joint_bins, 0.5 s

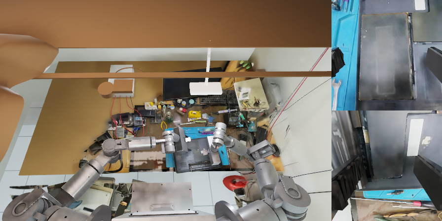R joints 146 -57 -135 -107 61 132 -24, 334 -331 90, 1 -10 -99, 100 9 0, 55. L joints 20 104 10 -49 -78 49 0, 420 -190 82, 5 -53 -85, -100 -10 0, 89. Camera 69 5 1269, 46 -3 -89, -3 -100 2

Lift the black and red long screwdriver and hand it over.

128 128 128 128 128 128 128 146 121 125 133 120 122 127 123 233
